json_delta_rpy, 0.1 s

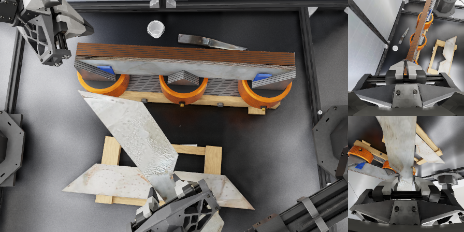R -104 1 209, 61 18 -78, -48 86 -18, 43. L 197 149 264, 23 -62 -75, -96 -27 -8, 0. Camera -129 -23 805, 26 1 -97, -1 -100 -1

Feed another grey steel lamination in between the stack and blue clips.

{"right": {"position": {"x": 1.9, "y": -2.1, "z": 3.6}, "rotation": {"roll": 3.2, "pitch": -0.9, "yaw": -2.6}, "grip": 0.46}}
